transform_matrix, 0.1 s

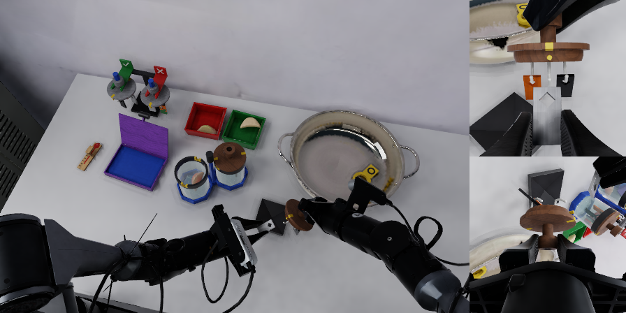R 298 -114 114, 47 49 -74, 2 83 56, 26. L 231 -19 104, 53 -74 -41, -81 -58 -1, 17. Camera 22 -10 796, 47 10 -88, 20 -98 0
right matrix: -0.882 0.019 0.472 0.298 0.278 0.829 0.485 -0.114 -0.382 0.559 -0.736 0.114; gripper: 0.026
left matrix: 0.232 -0.815 0.532 0.231 -0.340 -0.580 -0.741 -0.019 0.912 -0.009 -0.411 0.104; gripper: 0.017

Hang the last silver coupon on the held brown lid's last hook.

right matrix: -0.881 0.020 0.473 0.298 0.279 0.829 0.485 -0.114 -0.382 0.559 -0.736 0.114; gripper: 0.000
left matrix: 0.225 -0.813 0.537 0.236 -0.319 -0.582 -0.748 -0.030 0.921 -0.003 -0.390 0.105; gripper: 0.010
